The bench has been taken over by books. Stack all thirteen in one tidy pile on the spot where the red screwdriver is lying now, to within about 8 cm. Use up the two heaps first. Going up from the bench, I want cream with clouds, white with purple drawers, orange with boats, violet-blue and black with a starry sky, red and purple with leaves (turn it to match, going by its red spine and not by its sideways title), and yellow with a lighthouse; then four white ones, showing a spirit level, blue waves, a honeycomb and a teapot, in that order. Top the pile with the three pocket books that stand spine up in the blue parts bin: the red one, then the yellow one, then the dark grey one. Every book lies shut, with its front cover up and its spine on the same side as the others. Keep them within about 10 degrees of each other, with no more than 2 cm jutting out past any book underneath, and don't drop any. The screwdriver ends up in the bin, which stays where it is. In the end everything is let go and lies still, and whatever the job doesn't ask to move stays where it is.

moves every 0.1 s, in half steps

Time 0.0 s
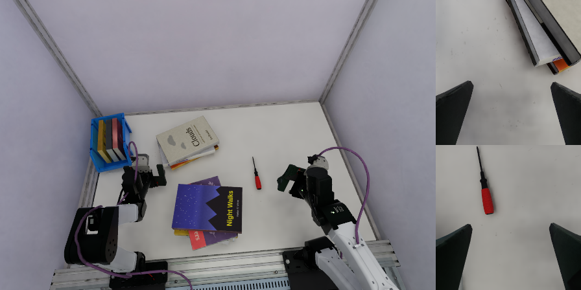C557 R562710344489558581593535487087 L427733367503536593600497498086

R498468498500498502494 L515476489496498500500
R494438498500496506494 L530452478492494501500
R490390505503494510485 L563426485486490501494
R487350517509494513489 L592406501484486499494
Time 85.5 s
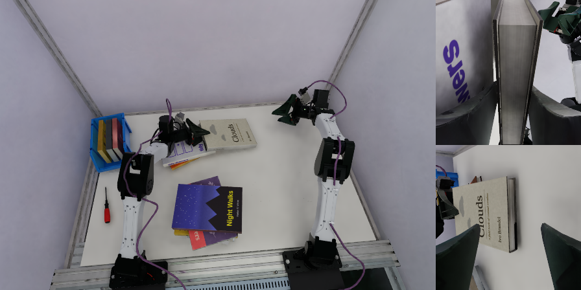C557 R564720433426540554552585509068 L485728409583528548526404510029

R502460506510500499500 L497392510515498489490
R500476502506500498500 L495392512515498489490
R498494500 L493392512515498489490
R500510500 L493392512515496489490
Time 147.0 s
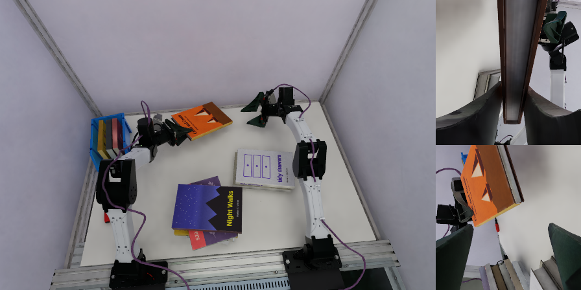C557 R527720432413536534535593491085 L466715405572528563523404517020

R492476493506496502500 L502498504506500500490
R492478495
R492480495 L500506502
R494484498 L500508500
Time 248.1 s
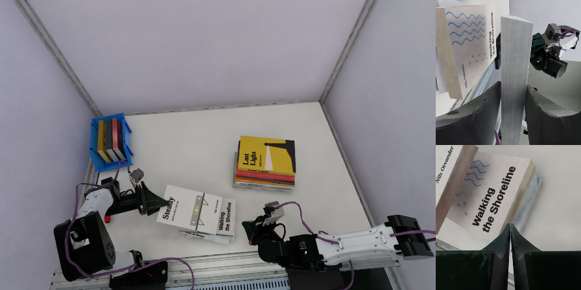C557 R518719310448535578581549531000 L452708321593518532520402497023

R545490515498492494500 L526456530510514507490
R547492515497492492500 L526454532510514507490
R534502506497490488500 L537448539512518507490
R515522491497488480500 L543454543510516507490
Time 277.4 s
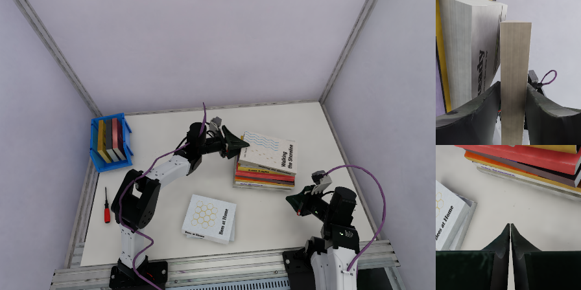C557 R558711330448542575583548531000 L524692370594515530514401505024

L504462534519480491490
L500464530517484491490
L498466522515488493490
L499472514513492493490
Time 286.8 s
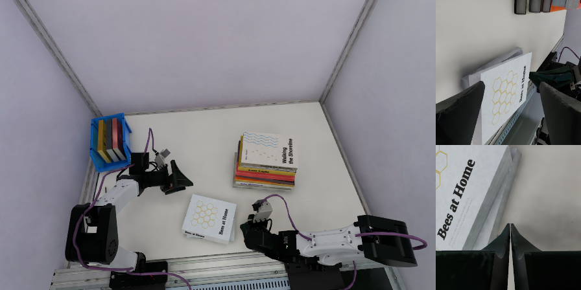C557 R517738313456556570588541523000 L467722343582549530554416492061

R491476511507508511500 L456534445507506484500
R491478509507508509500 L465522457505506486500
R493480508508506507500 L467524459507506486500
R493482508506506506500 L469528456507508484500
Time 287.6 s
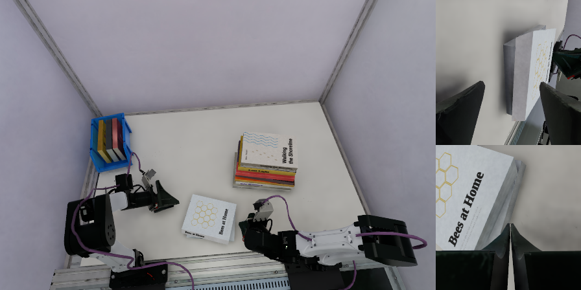C557 R516735314457551574587544521000 L453737330585541532546412491061

L517518455499508486500
L536498469501506488500
L534496474499504492500
L536496479496504496500
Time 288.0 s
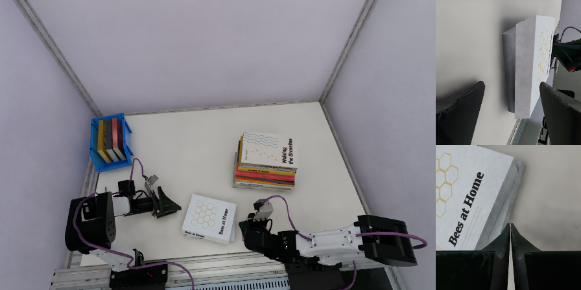C557 R516735314457551574587544521000 L456738326588536530541410489060

L531496486
L531496490
L523496492
L518496497
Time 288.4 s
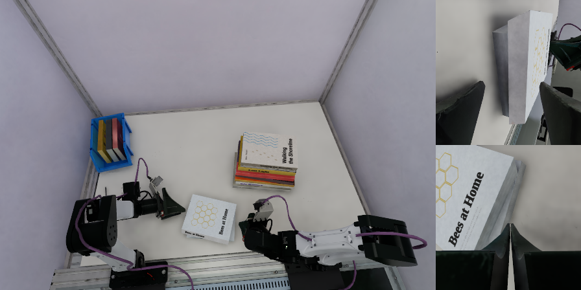C557 R516735314457551574587544521000 L460738325589535529540409488060

L516498497
L521500493
L521500491
L521500493
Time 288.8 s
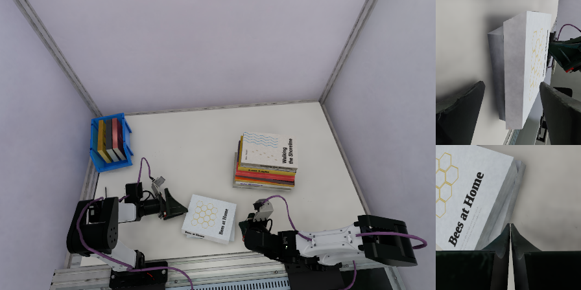C557 R516735314457551574587544521000 L463738324589535529540409489060

L514500497
L508500499
hold
hold
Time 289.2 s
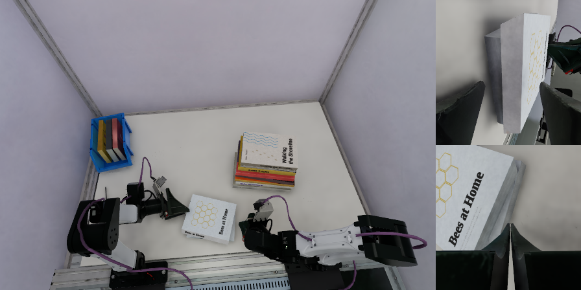C557 R516735314457551574587544521000 L464738324589535529540409489060

L502500496
L502500494
L502500494
L502502494
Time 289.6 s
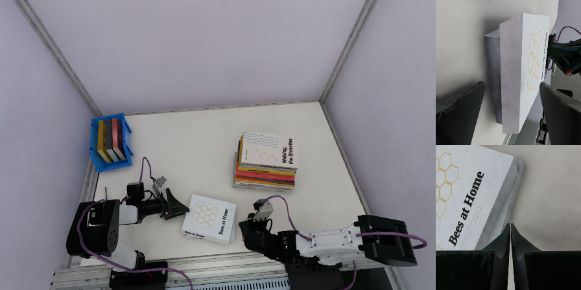C557 R515735314456551574587544521000 L464738324588536530540409489060

L500502496
L500502496
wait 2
R494500502
R488498503
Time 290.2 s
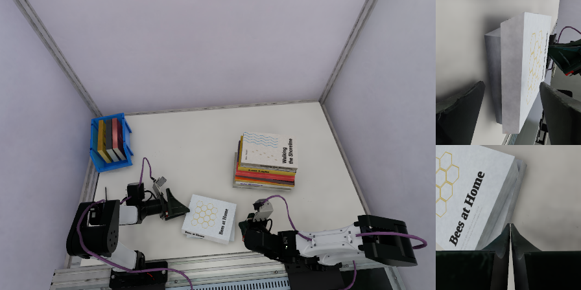C557 R515735314456551574587545521000 L464738324588536530541409490060

R484500505
R484504505
R486506505
R485506507
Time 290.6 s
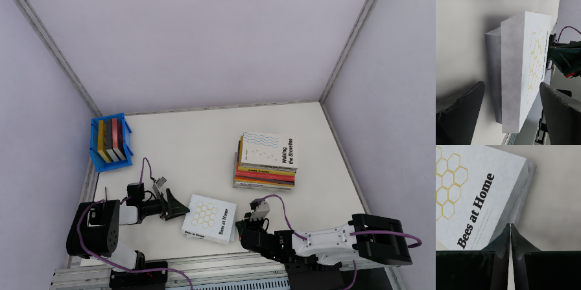C557 R512735314455551573587545521000 L464738324588536530541409490060

R485504509
R485504509
R483504509
R481504509
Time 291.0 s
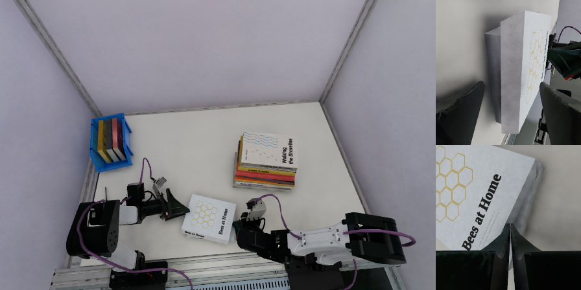C557 R509735314456552573587544521000 L464738324588536530541409491060

R477502508500500502500
R473498508
R471496508
R467494510502500506500
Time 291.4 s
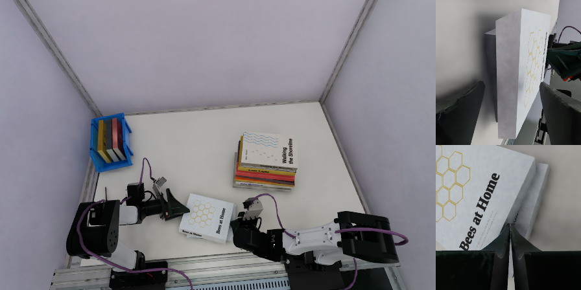C557 R507736315456552573587544521000 L464738324588536530541409491060

R465492509501500508500
R467494510501500508500
R467492510501500508500
R467492510500500506500
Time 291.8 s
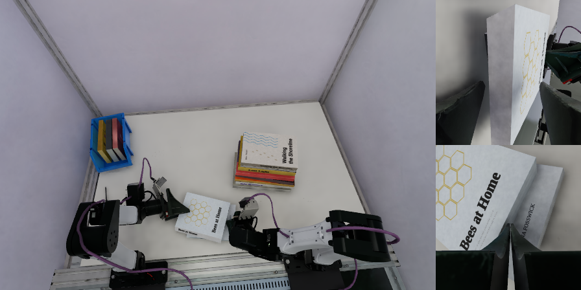C557 R503736316455551573587545521000 L464738324588536530541409491060

R465492509500500506500
R467492510500500506500
R475496508
R485496507
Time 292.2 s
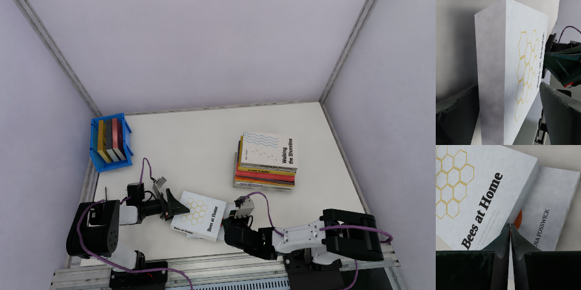C557 R499735317454551573586546521000 L464738324588536530541409491060

R490496505
R492498505
R502494504
R508490503502500500500
R514488501
R520488501502500498500
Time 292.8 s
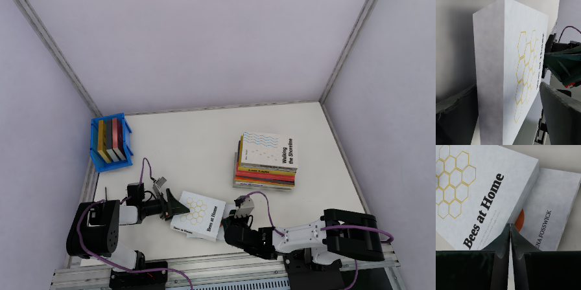C557 R499734317453550573585548522000 L464738324588536530541409491060

R526490502500502496500
R532498500501502492500
R538506499501502488500
R536514499499502486500
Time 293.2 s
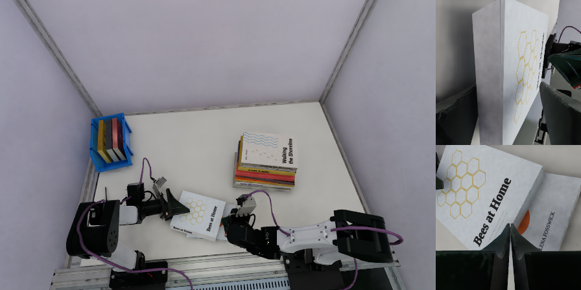C557 R499730317452548573584550522000 L464738324588537530541409491060

R534520500499502484500
R532522500499502484500
R530522502501502486500
R526518502501502488500
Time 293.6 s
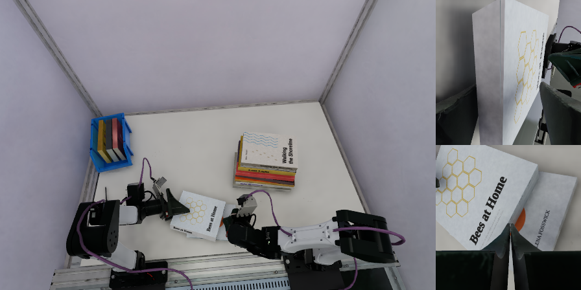C557 R500730316453550573585548522000 L464738324588537530541409490060

R526516502501502490500
R524516502501502490500
R520514501501502492500
R516514501500502494500
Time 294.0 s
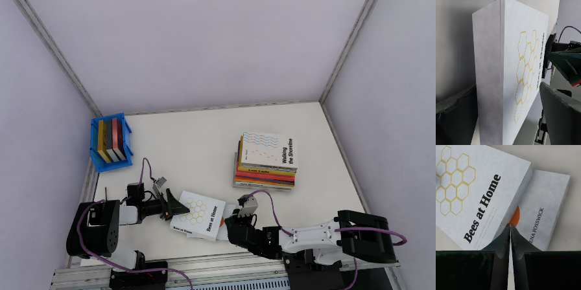C557 R502731316454551573586546522000 L464738324588537530541409490060

R512510503
R506504502
hold
R498496502
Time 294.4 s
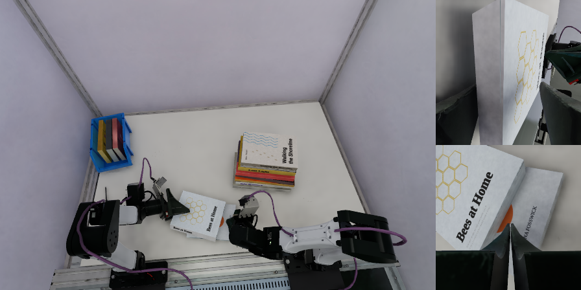C557 R503733316455552573587545521000 L464738324588537530541409490060

R498496502
hold
hold
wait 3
R525486494502498502500 L498500500504496498500
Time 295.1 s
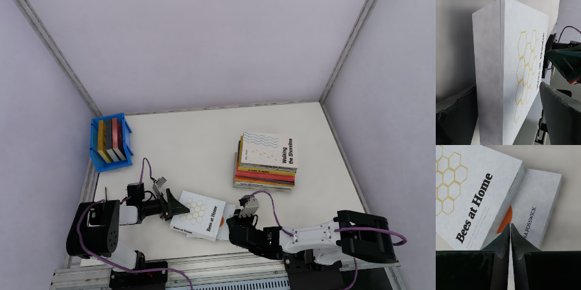C557 R504732316456552573587545521000 L464738324588536530541409490060

R551474486506498504500 L494500498506494498500
R549476488506498504500 L494498500506494498500
R563482489508498501500 L491488507505494492478
R571496485508496495500 L491484511501494488478
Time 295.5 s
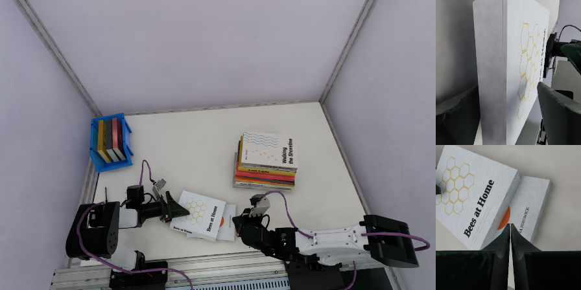C557 R511726316453546575584550522000 L464738322588535531540409489048

R588504482509494493500 L491480511497496482483
R594494483510492495500 L493476510498498478475
R593494485513492493500 L493474508496500474476
R595504483513490487500 L493474508498500476480
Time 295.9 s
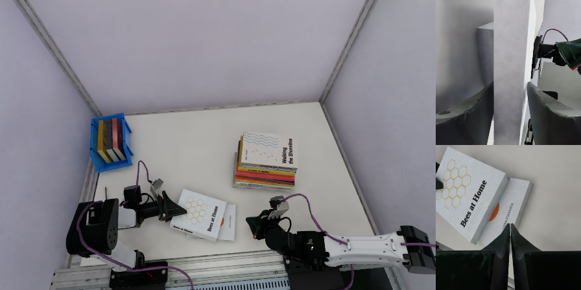C557 R523719314447537577578556527000 L463735322591528532531405494031

R571520485508492478500 L495486508503500486484
R547534491504494474500 L491486509503500484472
R525546494500496470500 L489484511501500482474
R513534493500496478500 L489488511503500486475
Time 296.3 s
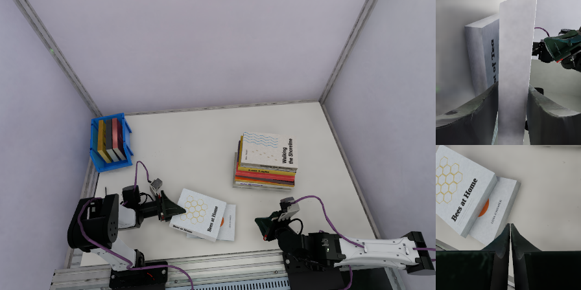C557 R530720313448536577580552530000 L463733322593520530522403497024

R506526494499496486500 L491492511505498492477
R504520494499496488500 L493476508506498494477
R502514494499496492500 L495462508504500494477
R500510496498496496500 L495452508504500494490
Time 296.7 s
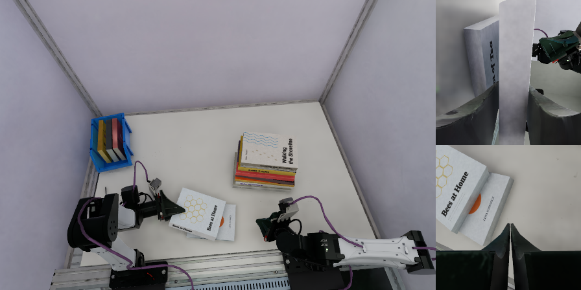C557 R531722313449539577582548530000 L462731323593519532522403495024

R498506496 L496448506
R496504496 L496454506498500494490
R496502496 L496466504492500493490
R496500498 L496470506490500493490
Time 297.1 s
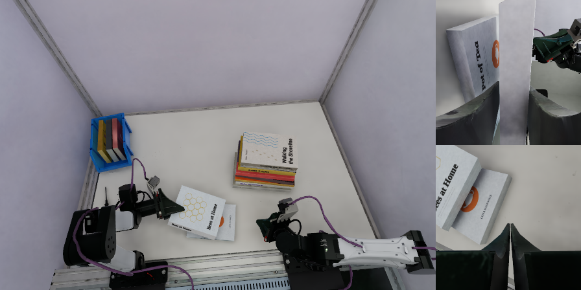C557 R531723312449540576583547531000 L463727322593519532522403492024

R496498498 L495468510492500493490
R496496500 L495464512496500494490
R498496500 L495460516498500494490
R498494502 L495458516498500494490
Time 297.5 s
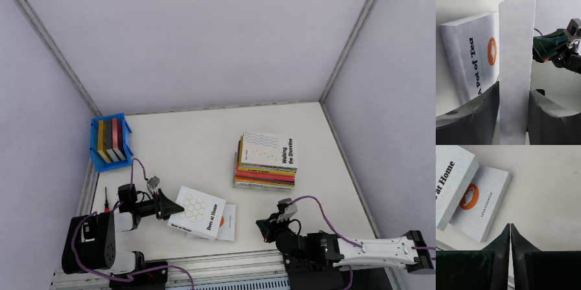C557 R530723312448540576583547532000 L463725322593519532522403494024

R498494502 L495464518498500494490
R498496502 L495470516498500494490
R498496502 L495476516496500494490
R500496502 L495478516498500494490
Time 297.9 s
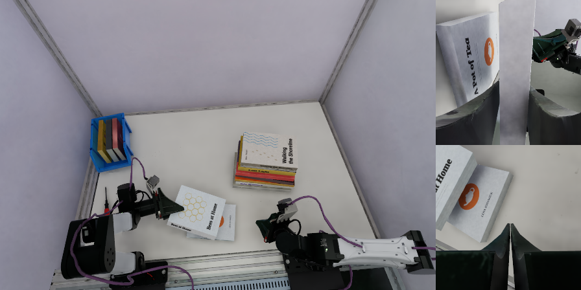C557 R530723312448540576582547532000 L463724322593519532522403494024

R500496502 L495476516498500494490
L495476518498500494490
L495478516
L497484508
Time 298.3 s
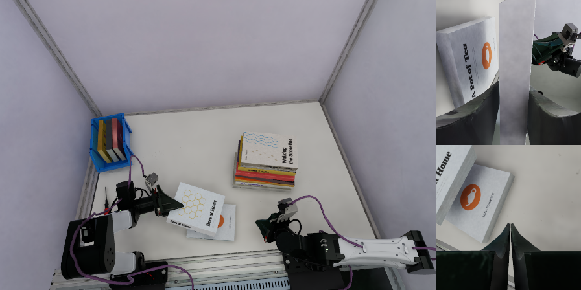C557 R530723312448539576582548532000 L462722324592519533522403495024

L500490498
L503494492500504496490
L503496492500504496490
L503496492502504496490
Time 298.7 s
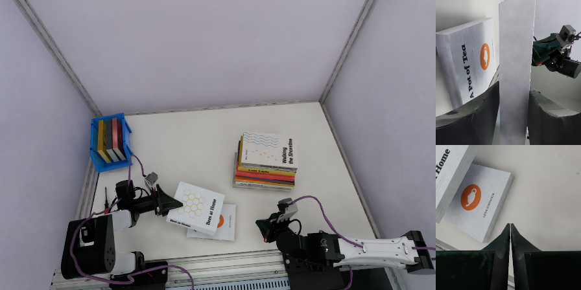C557 R530722312448539576582548532000 L462721325593518533521402496024

L500496494
L500498496
hold
hold
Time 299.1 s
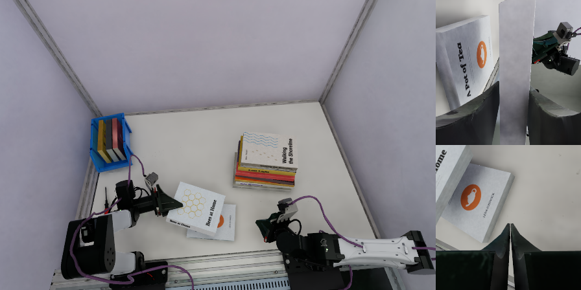C557 R530722312448539576582548532000 L462721324593517532519402495024

hold
hold
L500504500
L500504498
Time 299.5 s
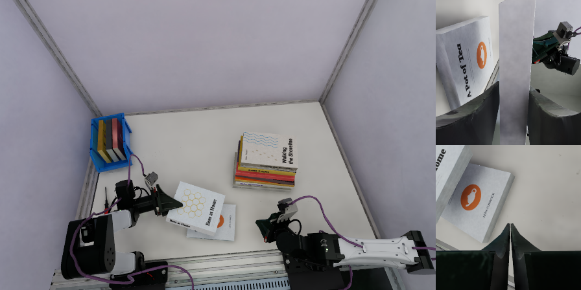C557 R530722312448539576582548532000 L462720324593516532519402494024

L500504498
L500504498
L500504498
R515488515498500498500 L508476501
R530474528494498496500 L514446503
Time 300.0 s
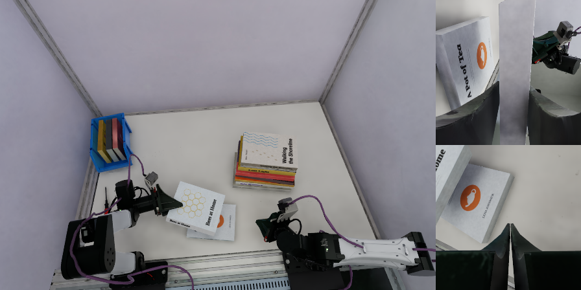C557 R531722314449539576582548530000 L462720324593516532519402494024

R530474526494496496500 L514444503
R533472520494488494500 L525430510496500498490
R531476512493480491500 L535428521490498495490
R539472519492482493500 L542422527488498495490
